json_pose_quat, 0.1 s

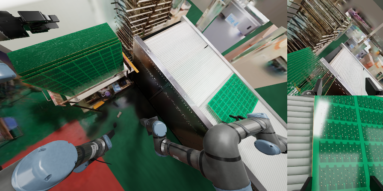R -121 -900 47, 49 -5 -87, 27 -94 21, 88. L 687 93 341, 43 -87 -27, -54 -48 69, 70. Camera 182 -100 674, 18 -23 -96, -32 -93 16
{"right": {"position": [-0.121, -0.900, 0.047], "rotation": [0.069, 0.954, 0.159, 0.245], "gripper": 0.088}, "left": {"position": [0.687, 0.093, 0.341], "rotation": [0.495, 0.786, -0.125, 0.350], "gripper": 0.070}}

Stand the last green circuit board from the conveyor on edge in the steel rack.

{"right": {"position": [-0.118, -0.899, 0.068], "rotation": [0.154, 0.937, 0.197, 0.246], "gripper": 0.087}, "left": {"position": [0.696, 0.084, 0.341], "rotation": [0.532, 0.771, -0.045, 0.349]}}
